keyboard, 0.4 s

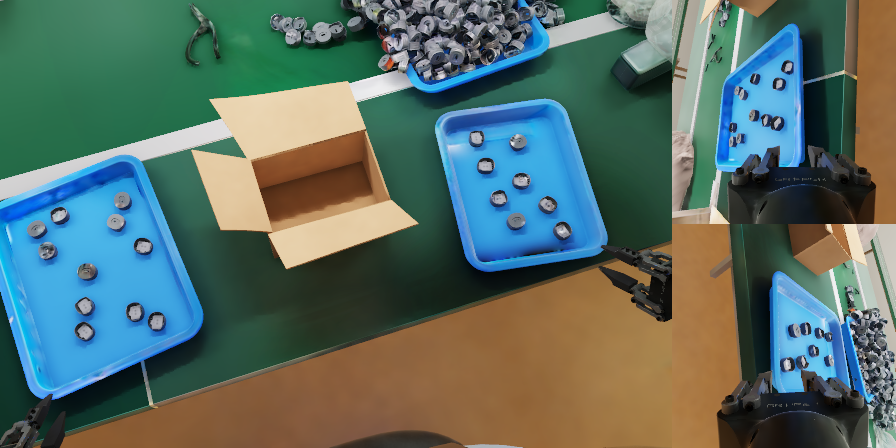R 400 930 312, -54 58 61, -10 -77 63, 34. L -382 931 98, 3 60 80, 28 77 -58, 35. Camera 993, 0 93 37, 100 0 0

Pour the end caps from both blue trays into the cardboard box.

R> a16 f14 w6 x1 L> d2 f14 w18 x2
